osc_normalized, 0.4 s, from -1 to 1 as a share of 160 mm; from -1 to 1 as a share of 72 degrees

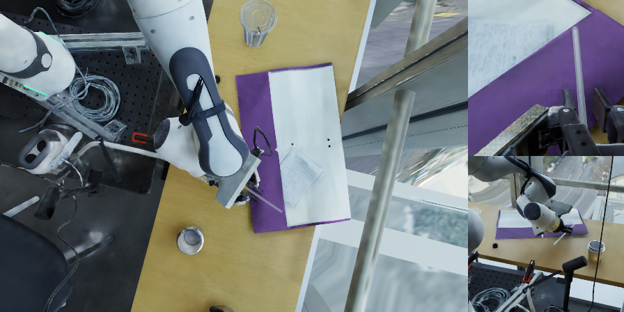R 650 -193 29, 72 -25 -64, -33 -95 1, 24. Camera 569 -139 867, -1 4 -100, 97 25 0

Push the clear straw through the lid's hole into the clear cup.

[-0.010, -0.008, 0.016, -0.006, 0.005, -0.007, 0.45]
